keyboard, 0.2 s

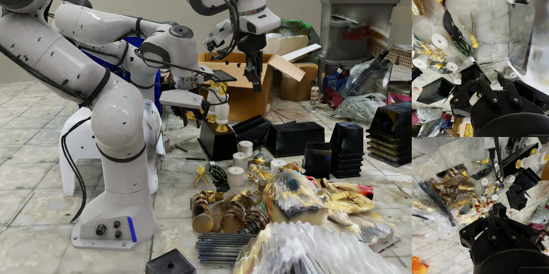R 139 219 910, 19 96 21, 30 -26 92, 0. L -49 399 1124, 6 94 35, -96 -5 29, 45. Camera 575, 0 37 93, 100 0 0

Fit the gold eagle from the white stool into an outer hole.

R> a1 f1 w8 i1 e1 j1 L> d5 f19 s17 q4 x1
